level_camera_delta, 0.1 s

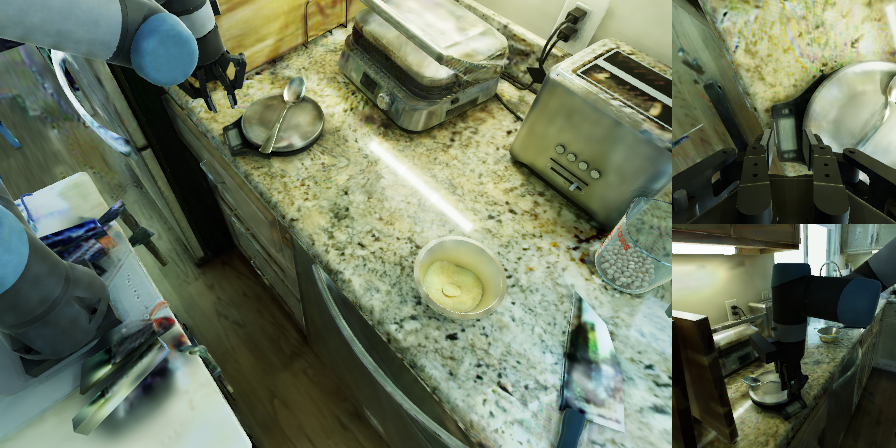R -216 525 626, 6 100 5, 96 -7 26, 28. Camera 620, 0 83 55, 100 0 0

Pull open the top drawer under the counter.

R423528478506456486490
